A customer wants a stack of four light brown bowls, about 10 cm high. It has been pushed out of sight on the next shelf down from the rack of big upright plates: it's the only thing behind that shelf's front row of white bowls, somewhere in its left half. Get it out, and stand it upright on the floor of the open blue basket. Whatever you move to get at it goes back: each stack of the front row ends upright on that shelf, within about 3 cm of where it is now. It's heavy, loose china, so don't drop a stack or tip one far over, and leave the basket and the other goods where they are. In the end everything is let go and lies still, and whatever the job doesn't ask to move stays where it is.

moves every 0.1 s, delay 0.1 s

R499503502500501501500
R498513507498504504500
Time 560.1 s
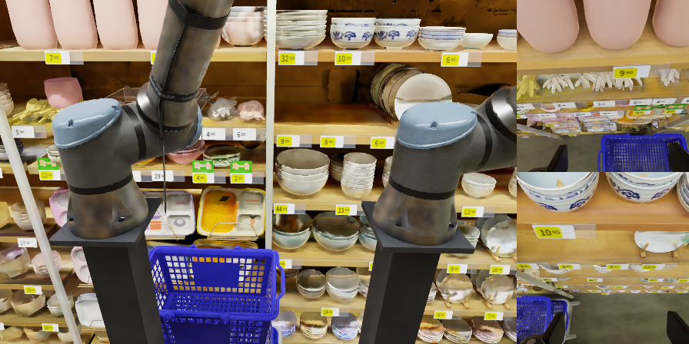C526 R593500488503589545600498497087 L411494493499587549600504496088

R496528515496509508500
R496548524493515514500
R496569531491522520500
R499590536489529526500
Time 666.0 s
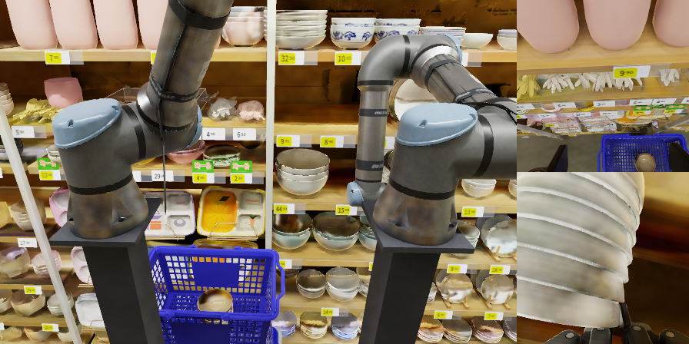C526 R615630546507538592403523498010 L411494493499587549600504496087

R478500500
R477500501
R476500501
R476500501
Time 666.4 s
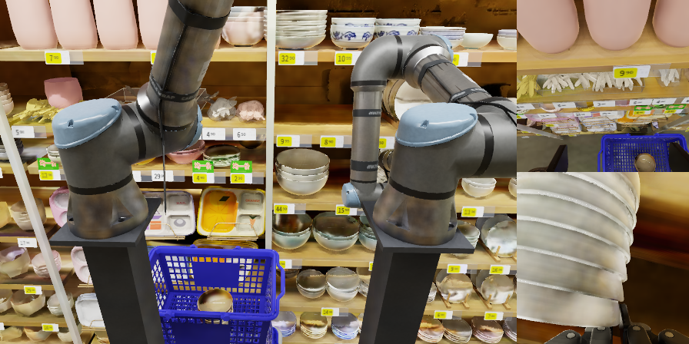C526 R611630546507538592403523498010 L411494493499587549600504496087

R475500501
R475500500
R475500500
R479499500
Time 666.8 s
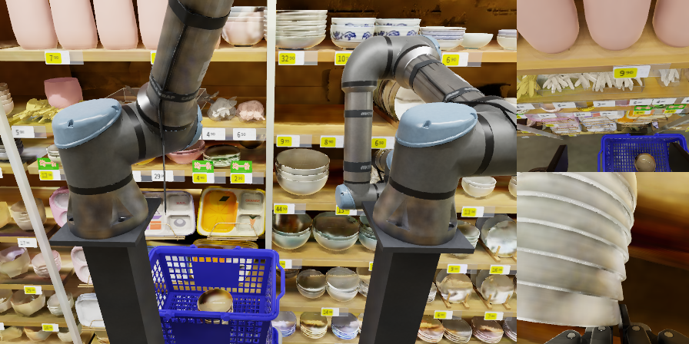C526 R605630547507538592403523498009 L411494493499587549600504496087

R479499500
R479499501
R478499501
R477500501
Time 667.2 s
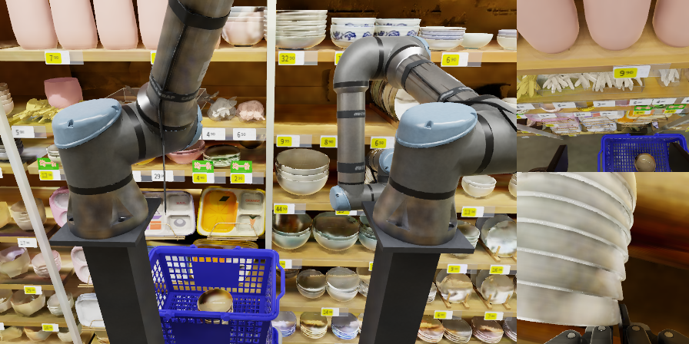C526 R600630547507538592403523498009 L411494493499587549600504496087

R476500501
R480500500
R479500500
R479500500
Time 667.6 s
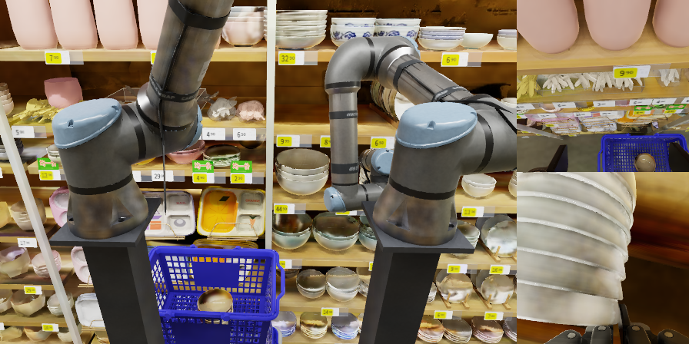C526 R594630547507538592403523498009 L411494493499587549600504496087

R479500500
R479500500
R480500500
R482500500
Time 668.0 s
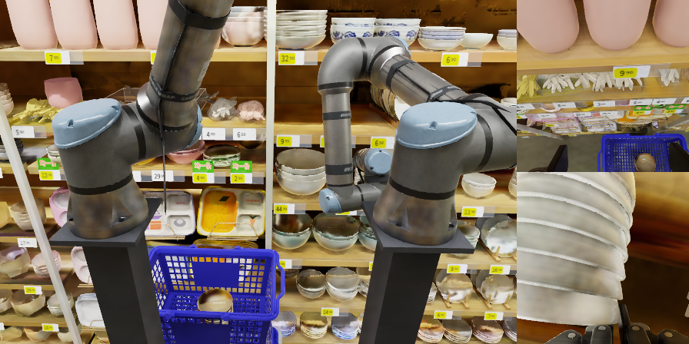C526 R589630548507538592403523498009 L411494493499587549600504496087

R484500500
R486500501
R487500501
R488500500
